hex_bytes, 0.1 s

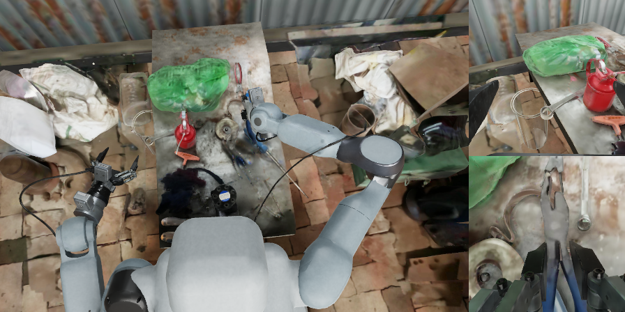R 61 1201 627, -14 84 52, 96 -1 27, 22. L -353 1047 398, 25 27 93, 96 2 -27, 101. Camera 1276, 0 94 34, 100 0 0

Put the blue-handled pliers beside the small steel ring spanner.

8918758567CC80684BFFF800800800800800800000
